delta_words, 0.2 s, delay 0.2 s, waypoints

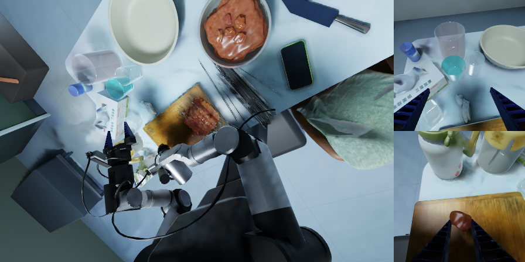R -398 705 -544, -57 70 -43, -60 0 80, 35. L -522 548 -355, -44 56 70, 85 2 52, 103. Camera 787, -28 84 -47, 95 32 0

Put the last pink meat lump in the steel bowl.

R right 12 up 9 away 41 cw 1 close 35
